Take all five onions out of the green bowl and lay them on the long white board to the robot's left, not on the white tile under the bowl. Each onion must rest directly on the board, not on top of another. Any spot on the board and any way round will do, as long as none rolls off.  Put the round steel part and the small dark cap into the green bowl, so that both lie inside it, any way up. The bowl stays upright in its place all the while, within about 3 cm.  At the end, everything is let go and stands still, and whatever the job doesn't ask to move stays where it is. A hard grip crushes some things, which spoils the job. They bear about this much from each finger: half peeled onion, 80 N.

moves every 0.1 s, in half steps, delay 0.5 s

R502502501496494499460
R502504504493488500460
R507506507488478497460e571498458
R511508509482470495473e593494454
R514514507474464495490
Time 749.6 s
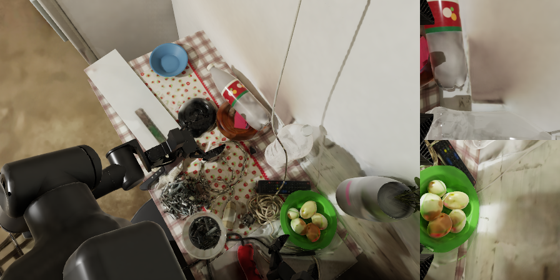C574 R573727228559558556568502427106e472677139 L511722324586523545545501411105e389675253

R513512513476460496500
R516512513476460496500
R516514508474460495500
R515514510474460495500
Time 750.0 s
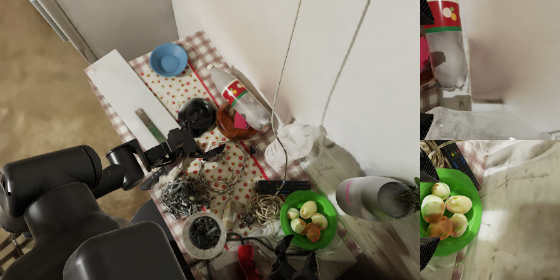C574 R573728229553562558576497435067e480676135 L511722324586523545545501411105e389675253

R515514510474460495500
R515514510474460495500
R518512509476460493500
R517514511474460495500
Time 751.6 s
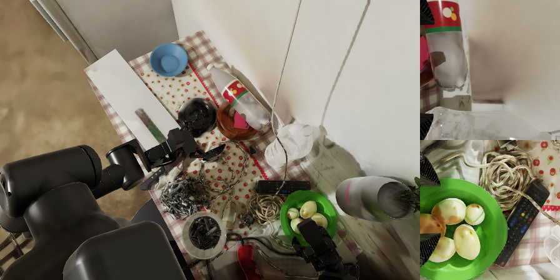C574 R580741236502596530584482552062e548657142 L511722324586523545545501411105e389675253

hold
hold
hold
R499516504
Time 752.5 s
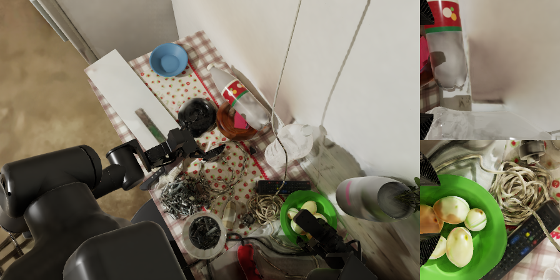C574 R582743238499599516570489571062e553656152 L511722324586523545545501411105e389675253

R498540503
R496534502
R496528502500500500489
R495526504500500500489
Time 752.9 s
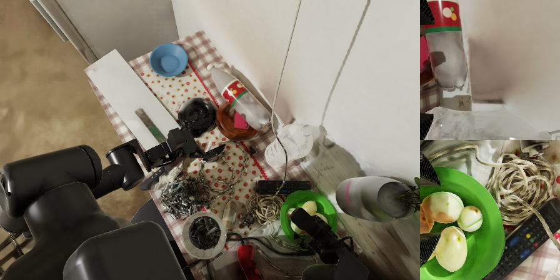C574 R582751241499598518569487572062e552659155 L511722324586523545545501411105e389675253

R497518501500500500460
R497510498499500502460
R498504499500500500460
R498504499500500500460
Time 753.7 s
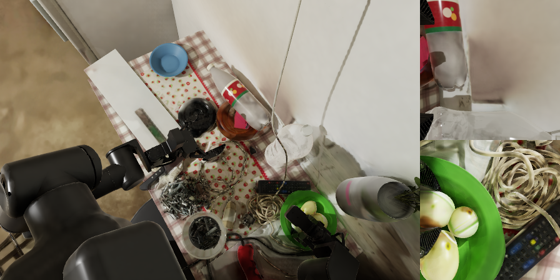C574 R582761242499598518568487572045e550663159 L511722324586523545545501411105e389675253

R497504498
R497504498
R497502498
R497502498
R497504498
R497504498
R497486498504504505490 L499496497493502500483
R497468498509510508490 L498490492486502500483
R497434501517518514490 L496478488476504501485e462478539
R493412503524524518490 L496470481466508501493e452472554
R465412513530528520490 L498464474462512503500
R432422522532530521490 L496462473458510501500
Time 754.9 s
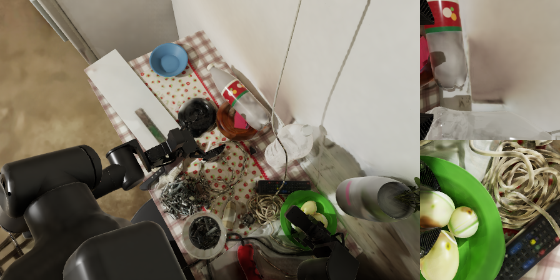C574 R582761242499598518569487571045e550663158 L511722324587524544545500411104e388675253

R402434528531530525490 L494462477457508500500
R399436529531530525490 L493470478456508502500e484488542
R399440533532530524490 L493476478458510501500e490492548
R397444535531530523490 L494482479460510502500
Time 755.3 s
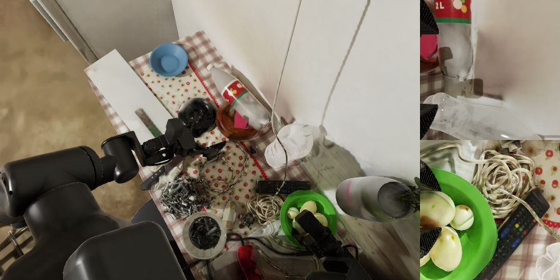C574 R579748243492594532580487559045e549661150 L510719321588533535542482411088e383672259

R396450541531530525490 L494490477457508503500
R397450547531530525490 L494494479457508503500
R402456550531530525490 L493500478457508503500
R401456555533530527490 L493500478457508503500
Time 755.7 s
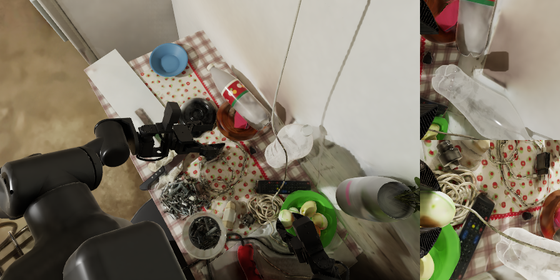C574 R561734249486582555592491537045e541662138 L509714314589543516537453420088e380670265

R402462560532532528490 L491502477456508502500
R402464565532532528490 L493502478456508502500
R407468563531528525490 L492502476455508503500
R414472558528524523490 L493502474455508503500
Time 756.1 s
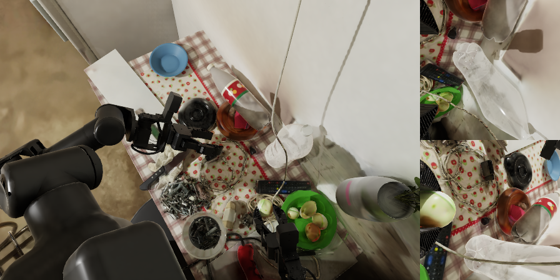C574 R542724259489566574599501514045e524669132 L508712307589546495533429437088e381670272

R437484540518518517490 L493504471456508502500
R453490527513512513490 L493506471455508503500
R479494513506506506490 L494506470455510503500
R492500504 L493504471455510503500
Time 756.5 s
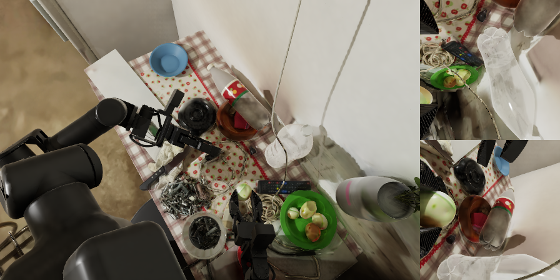C574 R524716271497545589598517494045e503677134 L506711301587542475530413462088e384672280

L492504468455510503500
R502496501 L492506468455510503500
R502496501 L493504471457508503500
R502496501 L495504475462508503500
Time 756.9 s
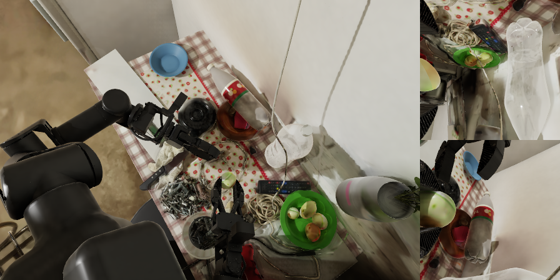C574 R513713279504534594595529486045e488679137 L505711294585531457530405491088e387671288

R502496501 L496504481473506504500e516494530
R502496501 L498504489483504503500e509492525
L497504493493502500500
L499502497
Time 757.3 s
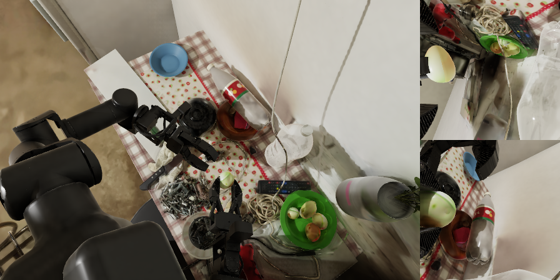C574 R512713279504534594594529485045e487679137 L503710288581515444531407520088e391671296

hold
hold
hold
hold
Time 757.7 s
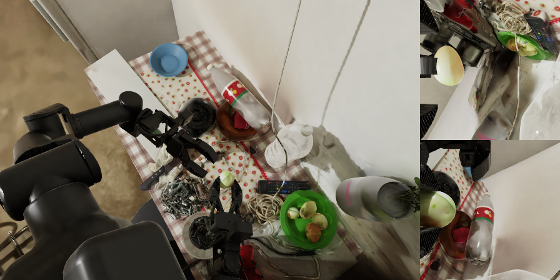C574 R512713279504534594595529485045e487679137 L503711285579507439534412534088e394671300

L516502491
L530506479497498501500
L541506467
L542504466
L541500467
L537502469
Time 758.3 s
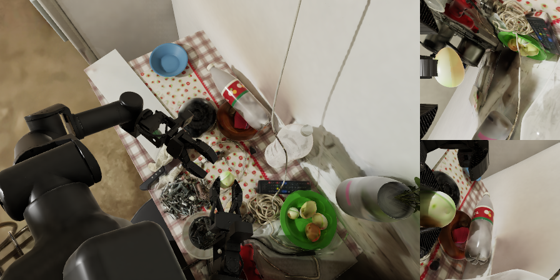C574 R512713279504534594595529485045e487679137 L503711284579506439533412535088e395671300

L530502472500500500488
L525500476500500500488
L514500486500502500460e505502503
L504500493500502500460e502498508
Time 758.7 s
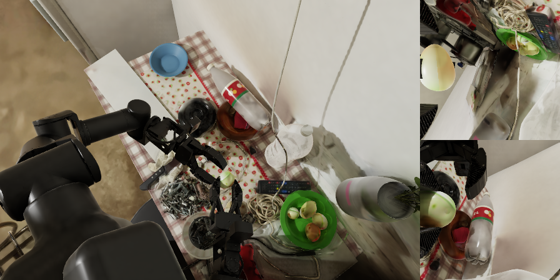C574 R512713279504534594595529485045e487679137 L511712279580506440533413536088e398675297

L500502500500500500460
R498504499 L500500500500500500460
R498504499 L500500500500500500460
R498504499 L500500500500500500460
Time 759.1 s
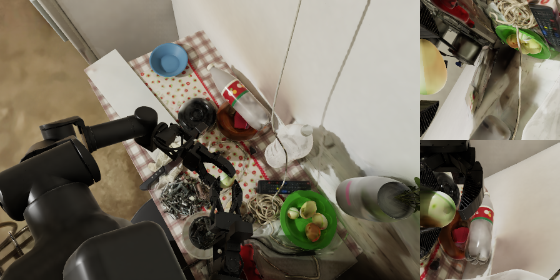C574 R512713279504534594595529485045e487679137 L516713275580505440533413536076e401677295

hold
hold
hold
hold
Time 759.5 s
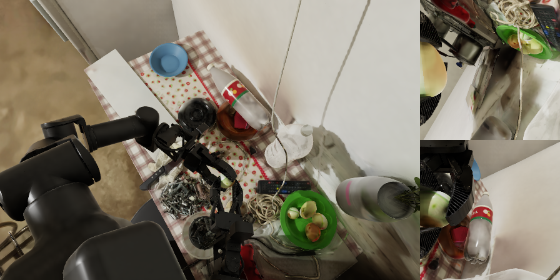C574 R513712279504534594595529485045e487679137 L517713274579505439533413536058e401677296

R498502499500500500524
R498502499500500500524
R498500499500500500522
R500496500500500500510
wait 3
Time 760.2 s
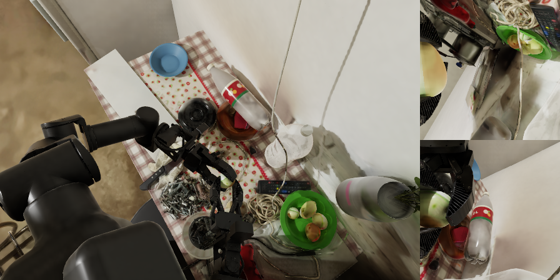C574 R513713279504534594595529485052e487679137 L517713274579505440534413536058e401677296

hold
R503492473500502500516 L475498519
R505484446499504502516 L449498541502500501490
R528496430490516508513 L422508571509496508490
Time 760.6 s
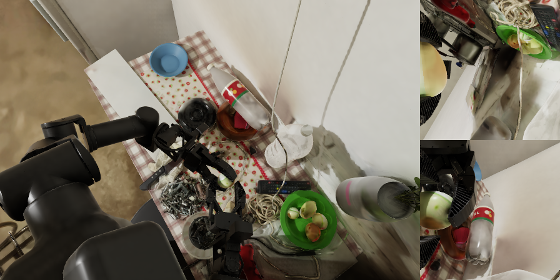C574 R512713279504534594595529485067e487679136 L517713274579505440533413536058e401676296

R550508428484526513506 L409510583513496513490
R567524446482532517469 L403514596521494519490
R575532466479536517468 L404520602528494523490
R578534477479538517473 L401522602531494525490
R580528481482538517489 L403522603532492528490
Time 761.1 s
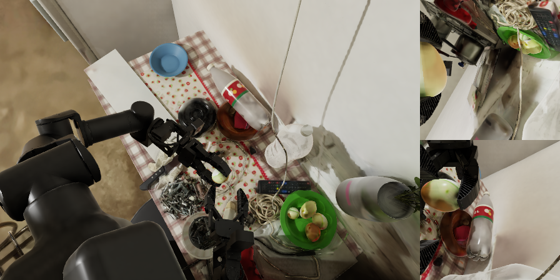C574 R514711272506535593594530482080e486676132 L510712280579506440534413535058e397673299

R582530482482538517500 L401524605533492529490e450420517
R583530480482538517500e505534568 L401522605532492528490e459430511
R583532480482538517500e520534571 L401522605532492528490
R584534479480536516500 L400524607532492528490
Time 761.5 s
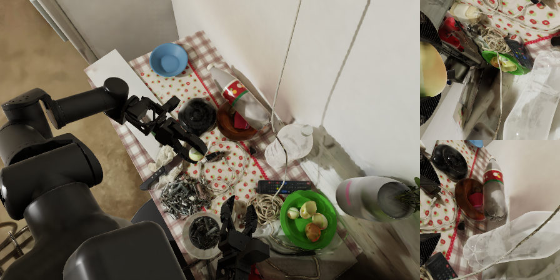C574 R526717262522550584583536457058e479675133 L491715299579526445544413523058e385660305

R550516493491522511500e516520552 L440514566521496516490e486478496
R550514493491522511500 L440512566521494516490
R534516489490514508500e524512528 L457510543514496512490e492490494
R519502503498506503500e525506502 L480504523504496505490e497494498
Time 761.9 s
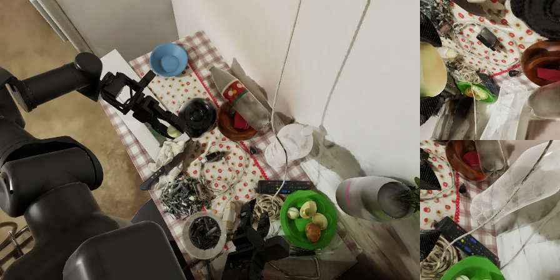C574 R541725257535565567562538431052e475681146 L472719320574552458560420506058e377646308

R504502501e525500481 L494502501e502500501
R530516494491514506500 L457510543514498512490
R529516493491514506500e523508523 L458510544514498512490e495492497
R518502502501508503500e526504498 L481502526507496504490e497496498
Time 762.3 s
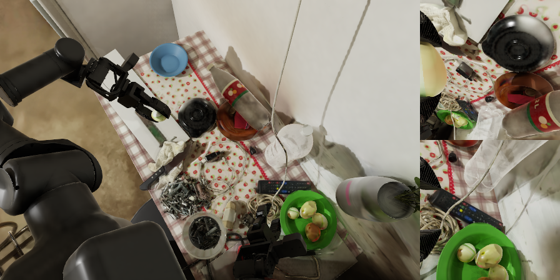C574 R552729254539575554546535418052e478685156 L459722335568567470570428496058e373641307

R533516491492516509500 L458510544514496512490
R527518492490514508500e528508523 L458510544514496512490e495494497
R547516495491520511500e541510537 L440512566518494517490
R530516491490514508500e535506516 L457510543512496511490e497496498
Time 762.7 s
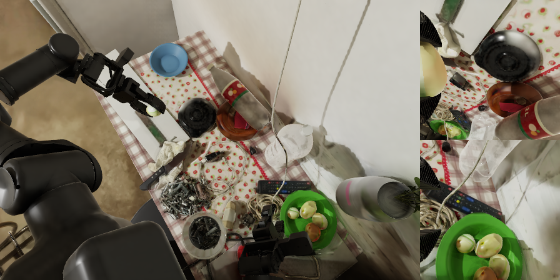C574 R556731253540578548539533414052e482686158 L454723340564572474573432493058e373640307

R519502503499506502500e528502502 L480502523507496504490e498500496
R522518500491514506500 L457510543514496512490
R519520496490514508500e528502519 L457510543514496512490e497498498
R531522504489522512500e538504533 L441510567519494515490
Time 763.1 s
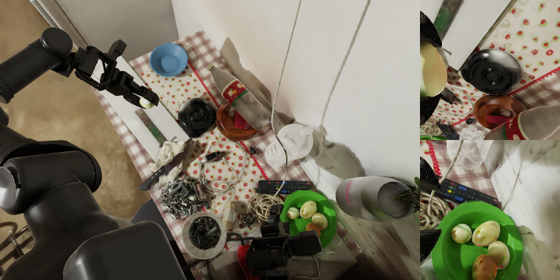C574 R561734251541582540528530409052e487688162 L447724348560578482578438488058e372639307

R532532495484526513500 L418516587526492522490
R518518509492516509500e528500526 L442510565519494515490e498496499
R512518511493514507500e530498520 L442510562519494515490
R513522502491514506500 L416518586526494522490
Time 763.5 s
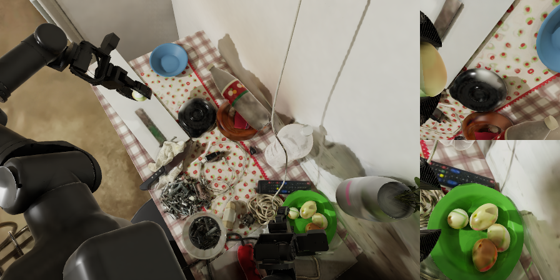C574 R566737249540586531518525405052e493689165 L440726356554584491582445485058e371638306

R507518507493512507500 L400516607531490525490
R503508507498506503500e526498498 L401516605530492527490
R501500506e533496479 L404516604532492528490
L404520602531492525490
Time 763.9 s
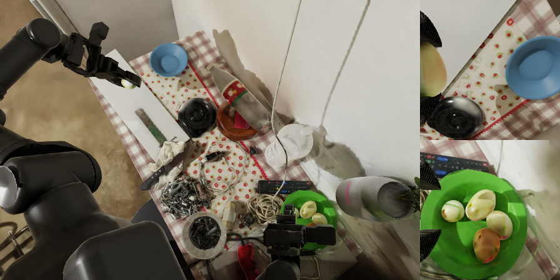C574 R571742249537591518502518402052e499689171 L428728370544590505589458480058e371637306

L403522599531492525490
Re528496483 L419542583523494520490
Re536494478 L439560563513496513490
L458558537504498508490
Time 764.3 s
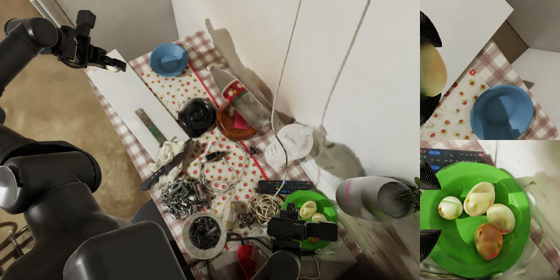C574 R572745249535593512494515401052e503689173 L409732391526593527595479478058e371636307

L477544521
Re523494487 L489522509
Re524494485 L495506504
L496498502
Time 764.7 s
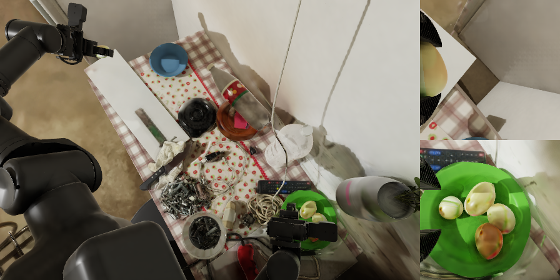C574 R572745249535593512494515401052e506688170 L392738409511589545598497480058e375638311

L496498502
L496500502
L496500502
hold
